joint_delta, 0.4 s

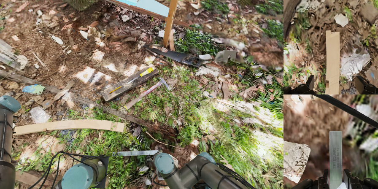R joints 127 -97 161 -154 -90 31, 95 -65 23, 0 0 -100, -11 99 0, 34. L joints 138 -86 117 -120 -90 125, 214 741 181, 0 0 -100, 98 22 0, 81. Camera 148 34 975, 35 3 -94, 7 -100 0

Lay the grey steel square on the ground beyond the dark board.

R500511502487500500466 L500500500500500500499
